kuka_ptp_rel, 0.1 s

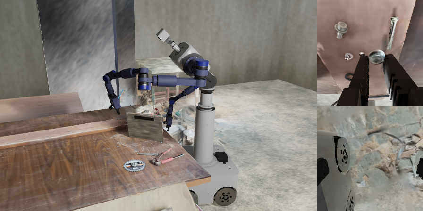R joints -94 78 100 -103 21 48 -8, 227 -421 -327, 14 1 -99, -3 -100 -1, 82. L joints -49 88 23 -51 -122 83 -59, 686 154 91, -26 -7 -96, 28 -96 0, 13. Base. Camera 609 2146 867, -11 -93 -34, -99 11 0

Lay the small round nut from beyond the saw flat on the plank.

L: PTP_REL {A1 0.51, A2 0.00, A3 0.18, A4 0.32, A5 0.14, A6 -0.11, A7 0.22}
L: GRIP(0.0)
